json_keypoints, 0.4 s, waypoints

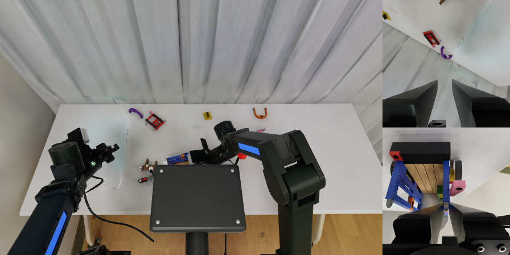R 306 6 92, -19 71 -68, -96 -27 -1, 8. L 324 287 211, 75 -8 -65, -27 87 -42, 21. Camera 21 13 852, 52 1 -85, 2 -100 0
{"right": {"points": [329.4, -79.6, 173.4, 319.8, 9.5, 92.5, 293.0, 1.9, 92.1]}, "left": {"points": [233.1, 297.4, 289.3, 318.1, 305.0, 202.5, 329.1, 269.8, 219.7]}}

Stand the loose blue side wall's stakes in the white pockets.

{"right": {"points": [328.8, -79.4, 169.4, 316.3, 8.7, 88.3, 297.0, 3.4, 88.0]}, "left": {"points": [233.0, 297.4, 289.2, 318.2, 304.8, 202.5, 329.0, 269.9, 219.6]}}
